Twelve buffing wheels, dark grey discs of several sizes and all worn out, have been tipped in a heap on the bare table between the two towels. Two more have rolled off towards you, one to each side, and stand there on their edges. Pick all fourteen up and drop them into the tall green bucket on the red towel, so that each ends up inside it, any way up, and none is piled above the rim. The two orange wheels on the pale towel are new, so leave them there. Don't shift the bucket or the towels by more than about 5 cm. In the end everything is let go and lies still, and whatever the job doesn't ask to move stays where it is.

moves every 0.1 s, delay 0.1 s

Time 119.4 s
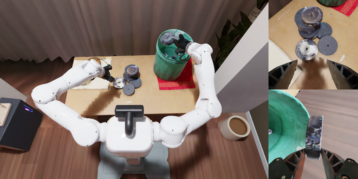C561 R562701459455537581460410519031e599712336 L453758418536588530564500423058e382680340

R493489500503499502525
R494491500502499501506
R494492500
R494491500
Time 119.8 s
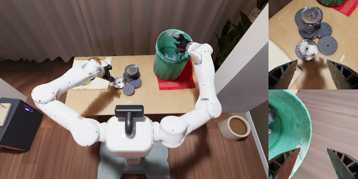C561 R562700459455536582460410518055e599712336 L453758418536588530564500423058e382680340

R495493499
R497495499
R498498500
hold
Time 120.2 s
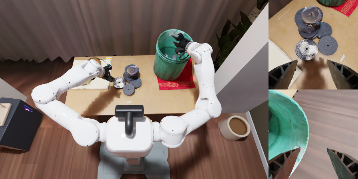C561 R561698459454535582461410517055e599712336 L453758418536588530564500423058e382680340

hold
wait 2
R491500491500498500490
R481500482499495499490
R477503478498494498493
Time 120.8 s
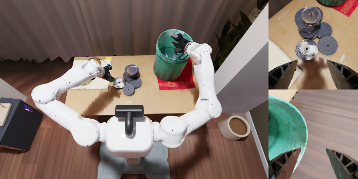C561 R558697456452535580461409516049e600712336 L453758418536588530564500423058e382680340

R478504478499495498500
R478507478499495498500
R477509478498495497500
R477512479498496497500
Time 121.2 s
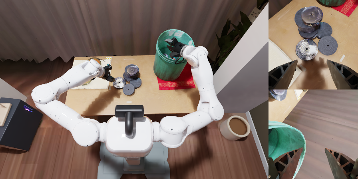C561 R547699447446537576458410514046e602713332 L453758418536588530564500423058e382680340

R478513479499495498500
R478517480499495498500
R480519481499495498500
R480522482499495498500
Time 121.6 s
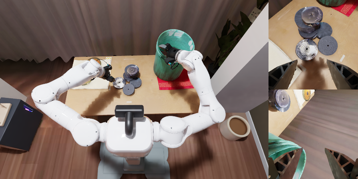C561 R537703439442539571455411511046e603713329 L453758418536588530564500423058e382680340

R482525484498495498500
R482528485498495498500
R483529486498495498500
R484531487498494497500
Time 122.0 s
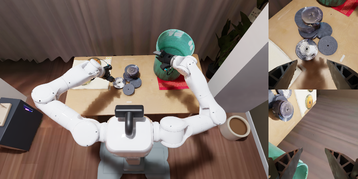C561 R529712433437541566453412509046e604715326 L453758418536588530564500423058e382680340

R486531488498494497500
R486532488498494498500
R486533489498494498500
R487534489498494497500
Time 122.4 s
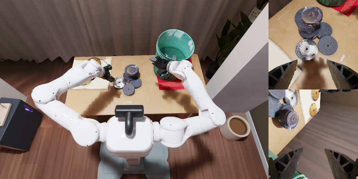C561 R523723429433544560449414506046e604717324 L453758418536588530564500423058e382680340

R487534490498493497500
R488534490497493498500e493515501
R489534492497493498500e493515502
R489534492497493498500
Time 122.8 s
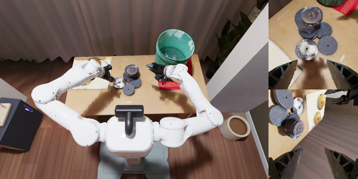C561 R518736425429548552446416503046e602721324 L453758418536588530564500423058e382680340

R490534492497493498500
R491534492498493497500
R491534493498493497500
R490534492497492497500
